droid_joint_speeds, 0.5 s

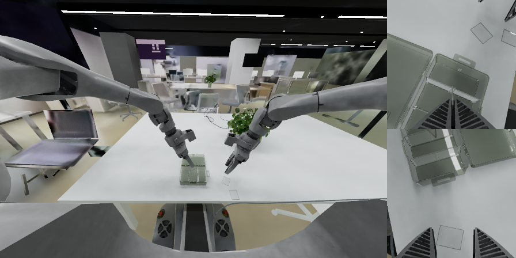R joints 35 -64 -136 -121 65 -47 28, 180 -185 105, 6 29 -96, 95 -32 -4, 52. L joints -25 39 126 -105 -93 42 -18, 196 15 108, -3 -42 -91, -92 -35 19, 1. Base. Camera -240 24 601, 87 -2 -50, -2 -100 2

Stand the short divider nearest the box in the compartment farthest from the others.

[-0.20, 0.50, 0.27, 0.19, 0.75, -0.51, -0.64, 0.57, -0.13, -0.06, 0.18, -0.17, 0.89, -0.13, -0.37, 1.00, 0.000, 0.000, 0.000]
